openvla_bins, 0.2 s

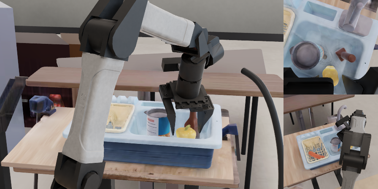R 113 88 1101, -8 74 67, 98 -6 18, 67. Camera 540, 0 -94 -34

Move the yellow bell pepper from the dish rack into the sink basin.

128 126 127 128 128 127 220
